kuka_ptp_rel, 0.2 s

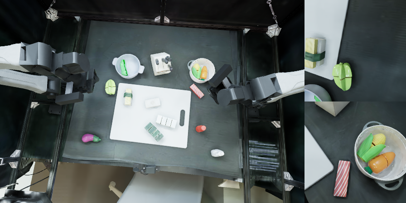R joints 8 58 37 -49 33 46, 23 -265 81, 47 41 -78, 75 -66 10, 46. L joints 12 57 51 -69 10 88, 35 274 132, -14 -27 -95, -14 96 -26, 57. Camera -199 12 827, 21 0 -98, 4 -100 1

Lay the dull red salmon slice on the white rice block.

R: PTP_REL {A1 -2.00, A2 -9.79, A3 -9.46, A4 12.85, A5 -0.61, A6 -0.47}
R: GRIP(45.9)
L: GRIP(56.8)
